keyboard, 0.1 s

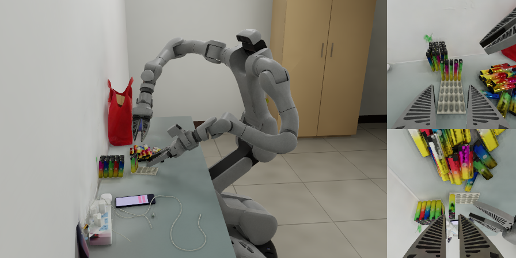R -268 694 1770, -10 71 -70, 99 3 -11, 28. L -195 765 1669, -84 53 9, 11 0 99, 77. Base. Camera 826, 0 34 94, 100 0 0

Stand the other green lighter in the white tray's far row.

esc
